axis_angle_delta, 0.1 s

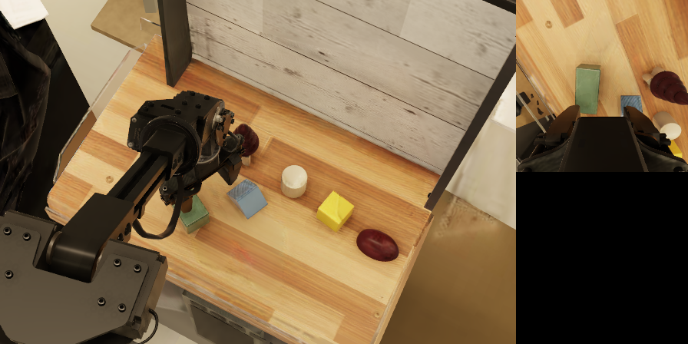R 252 54 64, -5 -1 -100, 91 -41 -4, 45. Camera 6 -139 864, 33 17 -93, 47 -88 0

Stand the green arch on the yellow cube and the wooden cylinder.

position: -1.5 2.1 -1.1; rotation: -0.06 -0.07 -1.00 4.5; gripper: 4.7
